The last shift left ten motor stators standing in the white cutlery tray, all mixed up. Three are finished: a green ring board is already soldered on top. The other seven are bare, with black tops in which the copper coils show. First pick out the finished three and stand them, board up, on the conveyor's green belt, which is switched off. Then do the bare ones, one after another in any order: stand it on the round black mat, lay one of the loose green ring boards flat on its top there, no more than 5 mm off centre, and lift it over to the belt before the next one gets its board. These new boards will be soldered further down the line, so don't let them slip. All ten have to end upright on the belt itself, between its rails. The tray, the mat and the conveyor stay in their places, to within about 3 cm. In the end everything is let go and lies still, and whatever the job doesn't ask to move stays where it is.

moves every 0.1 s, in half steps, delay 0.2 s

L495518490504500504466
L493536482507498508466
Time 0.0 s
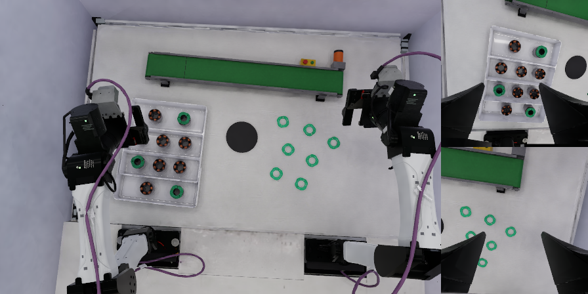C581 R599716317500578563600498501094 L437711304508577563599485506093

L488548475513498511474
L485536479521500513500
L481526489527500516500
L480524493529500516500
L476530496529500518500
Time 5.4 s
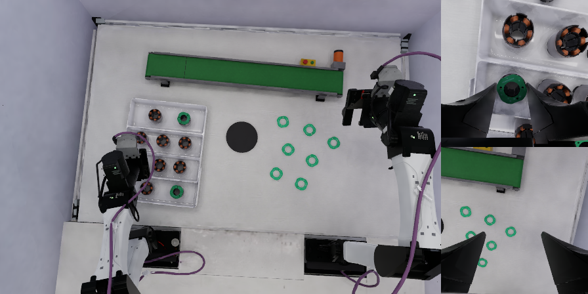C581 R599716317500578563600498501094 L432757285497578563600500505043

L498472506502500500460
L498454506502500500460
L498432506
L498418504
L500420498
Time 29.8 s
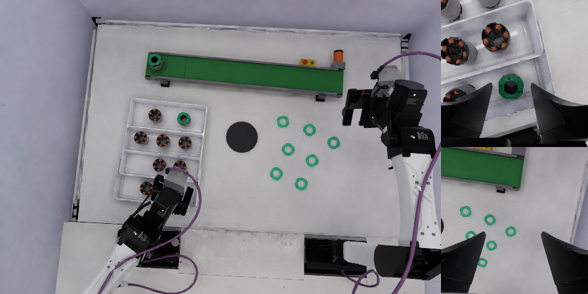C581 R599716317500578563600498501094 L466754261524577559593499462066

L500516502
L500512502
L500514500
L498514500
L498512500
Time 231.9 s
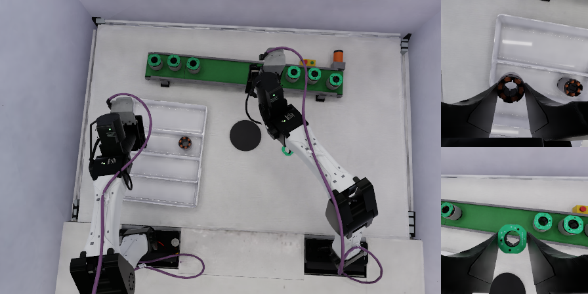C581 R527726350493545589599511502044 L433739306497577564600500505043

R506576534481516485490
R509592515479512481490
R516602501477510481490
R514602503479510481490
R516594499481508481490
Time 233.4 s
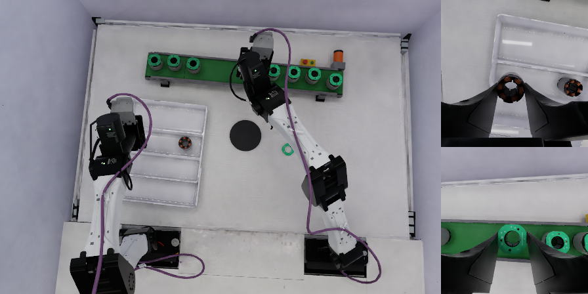C581 R523738363502552586599508493044 L433739306497577564600500505043

R521558489489508487490
R521558489489508487490
R521558489489508487490
R519558489489506487490
R515556489489504489490
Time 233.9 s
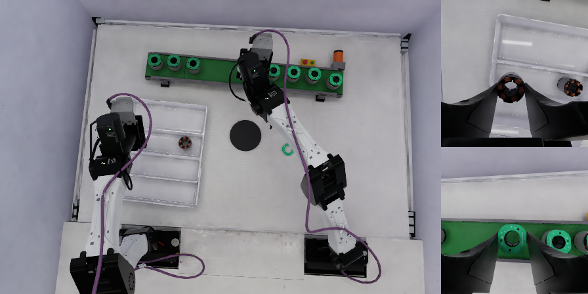C581 R524739363504552585599507491044 L433739306497577564600500505043

R511542489489502491490
R507524490494500494490
R504506494
R500494498
R498488502
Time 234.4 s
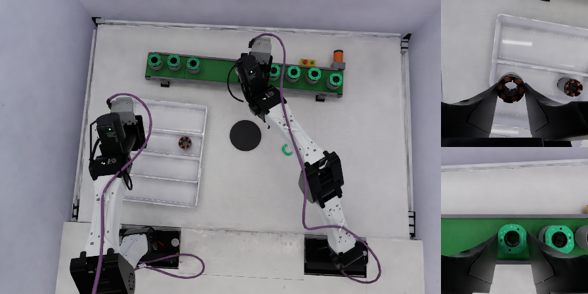C581 R526747362509556582599501489044 L433739306497577564600500505043

R496488502
R496488502
R498488502
R498488502
R498488502
R496488500
R498488502
R498500500500500500490
R498510500
R498510500
R500510500
R500506500498500500514
R500504500498500500514
R498496498498500500513
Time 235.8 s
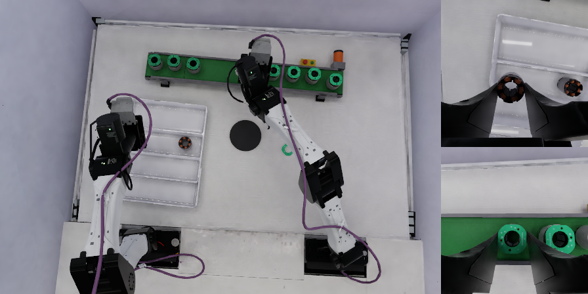C581 R526748362509556582599501489044 L433739306497577564600500505043

R498490500500500500500
R498466498 L524500502500504500490
R500442498502500502500 L548500503502506500490
R500414496 L576500505502512500490
R500390494504500504500 L595498506504514498490
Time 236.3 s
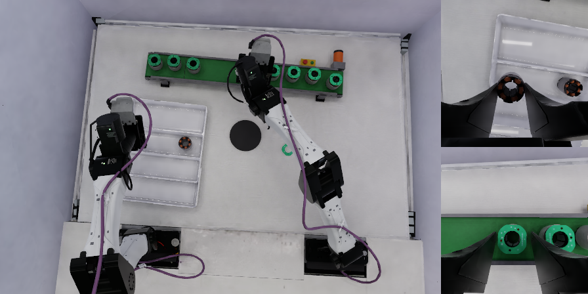C581 R527747362509556582599501489057 L434739306497577564600500504043

R498378476506500504500 L597496508506512498490
R499382458504500504500 L591494508508508497490
R501410430502498502500 L589496510508506497490
R500446410496496500500 L591496510508506497490
R505496399490488499516 L591498512506508496490
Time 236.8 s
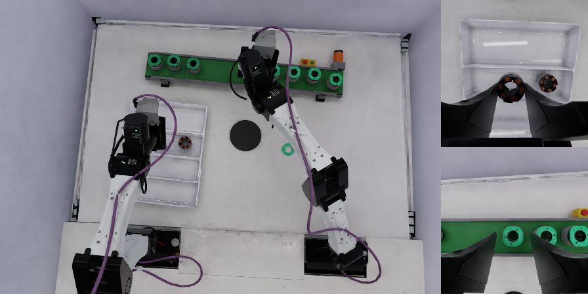C581 R528729360508552585599504489057 L453739306507576565600499491043

R506516407490480501516 L591498514506508496490
R517528419490472501512 L591494516508506495490
R521528426490466503500 L593486520510506495490
R520520435492460505500 L598476526512508495490
R522516436492458505500 L600470532514508495490
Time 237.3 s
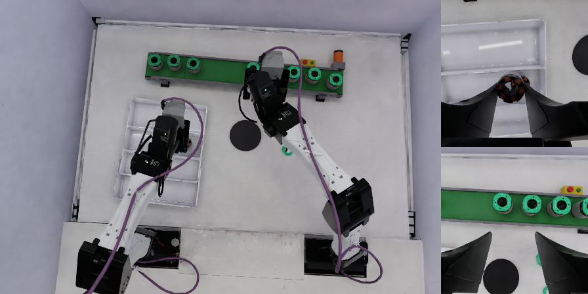C581 R532732341503559581600499496072 L468742305513577563598498482043

R524516438492458505500 L601466536516508493490
R522522434490456503500 L602468531516508493490
R520526431488456501500 L602468529515508491490
R519530429488454501500 L604468529513506491490
R521532426488454499500 L606468529513508491490
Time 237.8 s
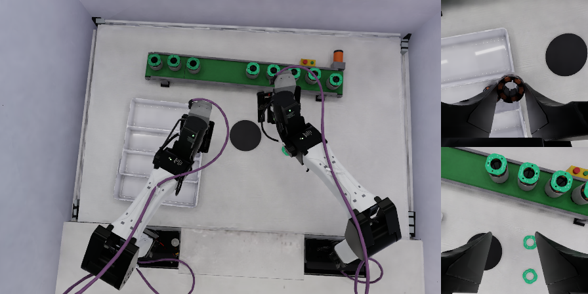C581 R541737325486565575598500519072 L487742306521575563596498471043

R523534424488454499500 L606468529513508491490
R521534424488454497500 L606470525513508491490
R521536422486454497500 L606470523513508491490
R521540422486454497500 L608470523513508491490
R523546420486454497500 L610470523513510491490
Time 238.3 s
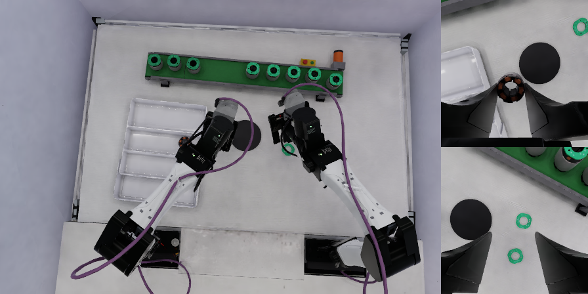C581 R549743311473570566592499539072 L505742308528573562592497462043

R523556422486456495500 L600490522508508493490
R519562427486460495500 L587510518504506498490
R507548447488468499500 L561510516
R498542464490476501500 L539520511500500502490
R493534478494482504500 L525518508500498502490
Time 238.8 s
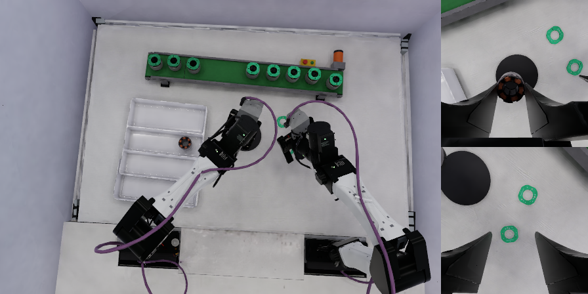C581 R557752298465576554582497557072 L520746310533573559589497454043

R491536483494484504500 L523516511502498502490
R493534484494488504500 L521508511
R491534489494490504500 L521504511504496500490
R489538491492492505500 L523500511504496498490
R489542489490494505500 L523500511504498500490
